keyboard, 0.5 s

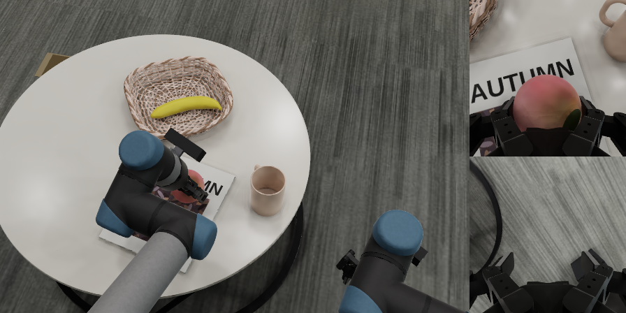R 261 1113 433, 1 100 2, 71 1 -70, 85. L -108 1143 705, 24 93 29, 77 0 -63, 72. Camera 1208, 0 82 57, 100 0 0

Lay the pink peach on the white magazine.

L> f4 z13
